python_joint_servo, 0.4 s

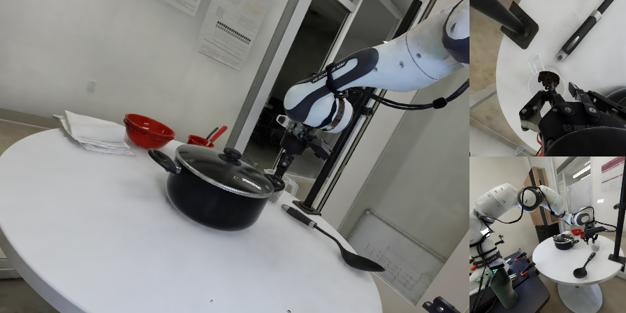R joints -20 68 0 -63 -4 136 -59, 728 -271 68, 6 -6 -100, -66 75 -9, 40. Camera 121 451 321, 73 -64 -24, -53 -75 40
arm.servo_j([-0.354, 1.192, 0.008, -1.093, -0.065, 2.366, -1.023])
arm.gripper.move(0.040)

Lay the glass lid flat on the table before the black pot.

arm.servo_j([-0.335, 1.027, 0.007, -1.264, -0.063, 2.369, -0.996])
arm.gripper.move(0.041)
